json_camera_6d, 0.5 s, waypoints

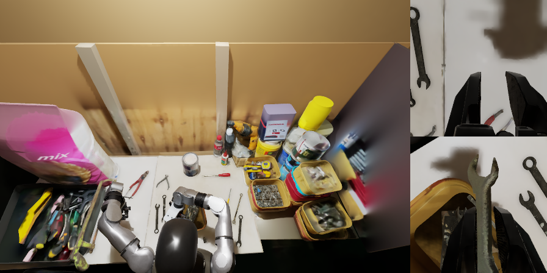R -148 419 861, -22 88 42, -90 -35 27, 14. L -408 397 863, 1 78 62, -99 10 -11, 21. Camera 1051, 2 -66 -75
{"right": {"position": [-0.148, 0.419, 0.861], "rotation": [-0.388, 0.320, -0.864, -0.896, -0.351, 0.272], "gripper": 0.014}, "left": {"position": [-0.408, 0.397, 0.863], "rotation": [0.148, 0.617, -0.773, -0.989, 0.102, -0.108], "gripper": 0.021}}

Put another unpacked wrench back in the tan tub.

{"right": {"position": [-0.108, 0.414, 0.901], "rotation": [-0.267, 0.382, -0.885, -0.953, -0.239, 0.185], "gripper": 0.000}, "left": {"position": [-0.408, 0.397, 0.863], "rotation": [0.148, 0.617, -0.773, -0.989, 0.102, -0.108], "gripper": 0.021}}
